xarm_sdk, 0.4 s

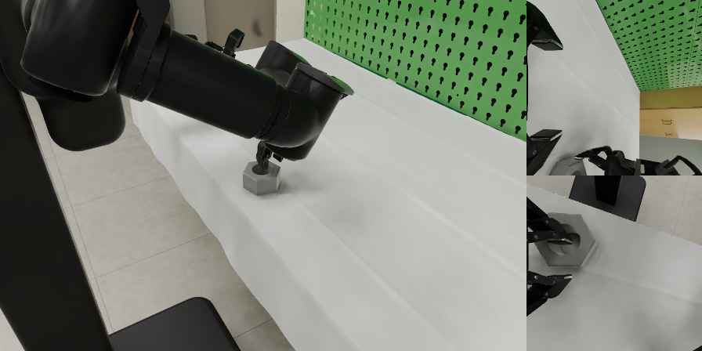R 396 68 61, -7 20 -98, 95 30 0, 45. L 503 256 141, 55 -75 -36, -83 -55 -12, 105. Camera -45 -699 645, 39 71 -58, 88 -48 0
right.set_servo_cartesian([396.5, 67.7, 61.5, -179.8, -12.1, 107.3])
right.set_gripper_position(361)
left.set_servo_cartesian([502.6, 255.9, 140.6, -162.1, -67.6, -72.8])
left.set_gripper_position(850)

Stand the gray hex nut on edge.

right.set_servo_cartesian([395.2, 67.5, 42.9, -179.8, -12.1, 107.4])
right.set_gripper_position(358)
left.set_servo_cartesian([502.6, 255.8, 140.5, -162.1, -67.6, -72.8])
